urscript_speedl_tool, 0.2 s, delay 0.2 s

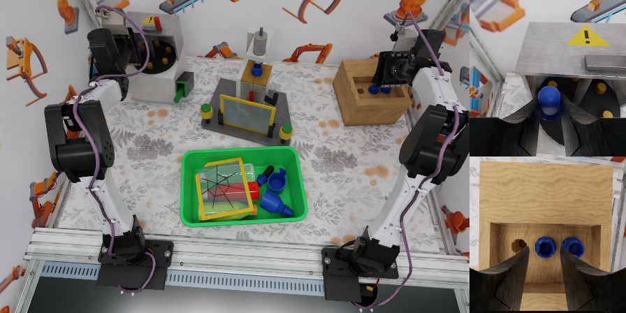R 485 703 670, -5 66 75, 100 0 6, 39. L -316 623 737, 3 11 99, 100 0 -3, 22. Camera 850, 1 88 47, 100 -1 0

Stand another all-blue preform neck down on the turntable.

speedl(in_tool([-0.021, -0.003, 0.012, 0.00, -0.06, 0.01]), a=5) # right
rq_move(147) # right
speedl(in_tool([0.002, 0.000, 0.001, 0.00, 0.00, 0.00]), a=5) # left
rq_move(228) # left
